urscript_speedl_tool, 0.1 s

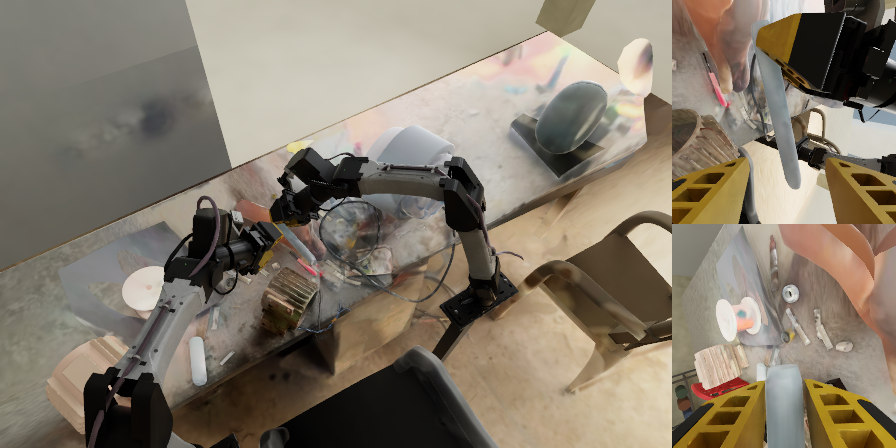R -130 852 597, -71 69 -10, 64 71 30, 24. L -130 795 493, 60 55 57, 47 -83 31, 52. Camera 1037, 1 82 57, 100 -2 0

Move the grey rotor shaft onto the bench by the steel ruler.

speedl(in_tool([-0.004, -0.009, -0.002, 0.00, 0.03, -0.02]), a=5) # right
rq_move(255) # right
speedl(in_tool([0.000, 0.000, 0.000, 0.00, 0.01, 0.03]), a=5) # left
rq_move(110) # left
